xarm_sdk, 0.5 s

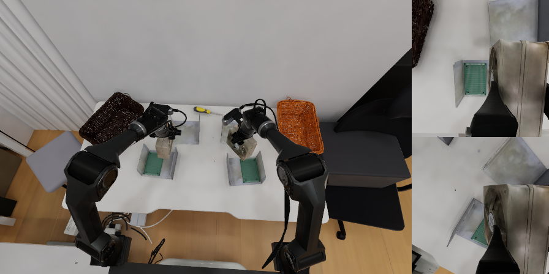R 431 -156 198, 16 3 -99, 66 -75 9, 52. L 416 168 219, 23 7 -97, -7 -99 -9, 47. Camera 0 -25 1021, 46 2 -89, 5 -100 0
right.set_servo_cartesian([430.5, -156.3, 198.0, 174.9, -8.1, 42.0])
right.set_gripper_position(443)
left.set_servo_cartesian([415.9, 168.4, 219.4, -174.7, -12.8, -5.3])
left.set_gripper_position(402)

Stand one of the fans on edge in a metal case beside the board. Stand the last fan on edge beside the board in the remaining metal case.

right.set_servo_cartesian([398.5, -158.2, 185.8, 174.5, -9.5, 17.5])
right.set_gripper_position(101)
left.set_servo_cartesian([385.1, 182.6, 189.5, -175.8, -15.9, -5.3])
left.set_gripper_position(31)
